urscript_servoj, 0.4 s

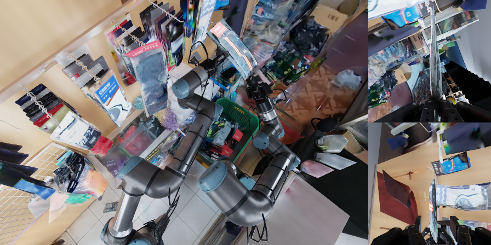R joints 14 -110 139 -100 29 -191, 437 -541 484, 88 7 46, 44 20 -87, 52. L joints 33 -43 40 -174 -109 -245, 575 -472 562, 25 -97 -6, -37 -15 92, 8. Camera 139 -9 1252, 31 -16 -94, -47 -88 0
servoj([0.2447, -1.9218, 2.4176, -1.7517, 0.5079, -3.3348]) # right
rq_move(104) # right
servoj([0.5818, -0.7427, 0.7025, -3.0407, -1.9026, -4.2821]) # left
rq_move(233) # left

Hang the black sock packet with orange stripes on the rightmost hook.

servoj([0.3869, -1.8668, 2.2566, -1.4282, 0.5667, -3.5889]) # right
rq_move(102) # right
rq_move(255) # left
